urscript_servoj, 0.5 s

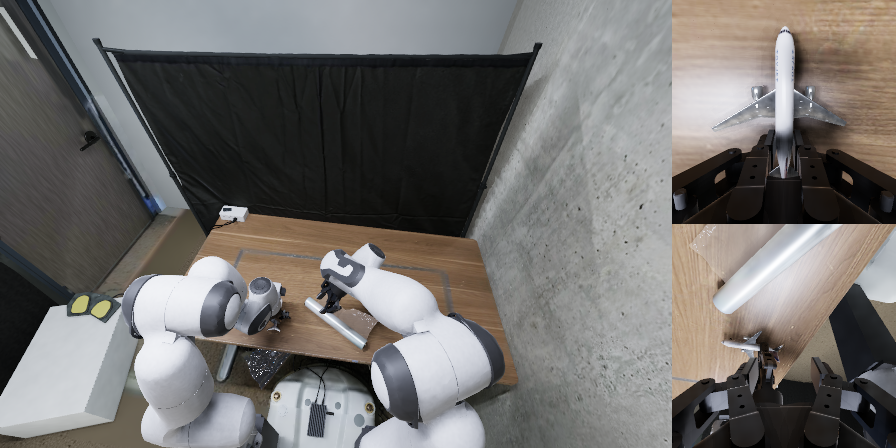R joints 23 -1 -2 -140 46 130 15, 404 11 191, -17 52 -84, -95 -31 0, 50. L joints 2 12 -5 -159 17 176 -65, 396 206 26, 10 0 -100, 0 -100 0, 16. Camera -90 -57 1151, 69 4 -72, 9 -100 3
servoj([0.4032, -0.0206, -0.0379, -2.4427, 0.7966, 2.2768, 0.2665]) # right
rq_move(105) # right
servoj([0.0373, 0.2047, -0.0933, -2.7731, 0.3001, 3.0720, -1.1335]) # left
rq_move(207) # left

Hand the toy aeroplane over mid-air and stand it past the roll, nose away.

servoj([0.4031, -0.0173, -0.0378, -2.4402, 0.7965, 2.2768, 0.2665]) # right
rq_move(106) # right
servoj([0.0399, 0.1941, -0.0950, -2.7806, 0.2995, 3.0695, -1.1315]) # left
rq_move(254) # left
